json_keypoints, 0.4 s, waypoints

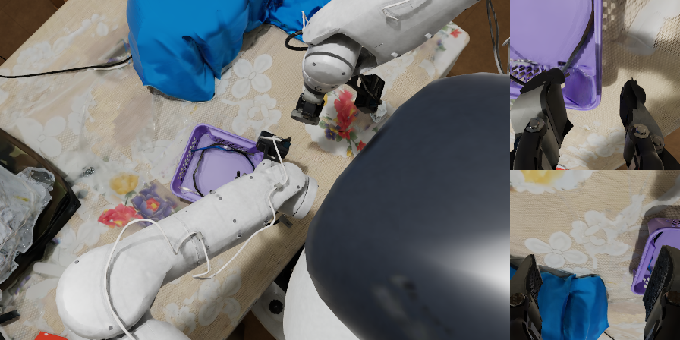R 290 -229 196, -1 0 -100, -39 92 0, 89. L 262 -9 96, 20 6 -98, -92 -34 -21, 43. Camera 204 54 962, 10 -12 -99, -76 -65 0
{"right": {"points": [291.6, -228.6, 315.7, 311.8, -279.0, 195.6, 269.2, -178.6, 195.8]}, "left": {"points": [237.8, -17.0, 213.2, 233.5, -19.9, 89.2, 291.1, 1.2, 102.7]}}

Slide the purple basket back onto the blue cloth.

{"right": {"points": [291.6, -228.9, 315.6, 312.0, -279.5, 195.5, 269.1, -178.4, 195.8]}, "left": {"points": [238.3, -16.8, 205.1, 234.6, -19.4, 81.3, 291.3, 1.4, 94.6]}}
